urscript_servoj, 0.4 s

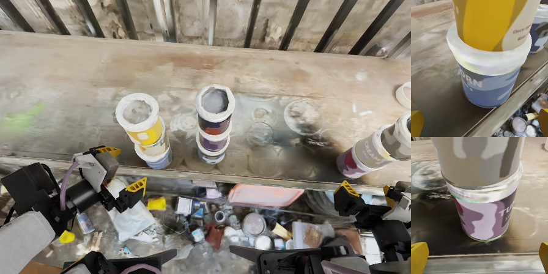R joints -88 73 11 -6 -66 -64, 159 -369 50, 92 -12 -37, -14 -99 -4, 94. L joints 32 75 13 -2 66 62, 233 180 53, 64 -68 -37, -73 -69 1, 94. Camera 70 16 571, 41 -4 -91, -5 -100 2
servoj([-1.5324, 1.2726, 0.1920, -0.1050, -1.1483, -1.1102]) # right
rq_move(0) # right
servoj([0.5635, 1.3127, 0.2195, -0.0345, 1.1578, 1.0769]) # left
rq_move(0) # left

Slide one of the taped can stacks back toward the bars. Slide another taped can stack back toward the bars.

servoj([-1.5268, 1.2652, 0.2008, -0.1138, -1.1722, -1.1187]) # right
servoj([0.5557, 1.3036, 0.2146, -0.0265, 1.1756, 1.0675]) # left
